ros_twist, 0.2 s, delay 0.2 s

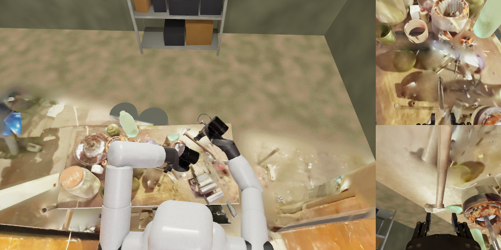R 563 -46 111, 24 33 -91, -82 58 -1, 41. L 383 120 108, 11 48 -87, 98 -22 0, 30. Camera 28 -16 1189, 49 3 -87, 4 -100 -1

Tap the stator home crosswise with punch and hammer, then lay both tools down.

finished: true
